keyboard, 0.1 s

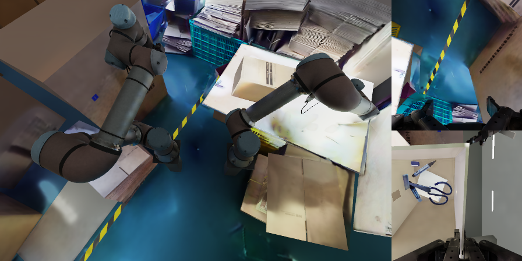R 576 815 742, -78 -13 61, 15 -99 -3, 4. L -243 602 713, 5 89 46, -100 2 8, 87. Camera 1019, -3 90 42, 100 4 0

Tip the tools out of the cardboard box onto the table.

R> d3 s1 j1 x4
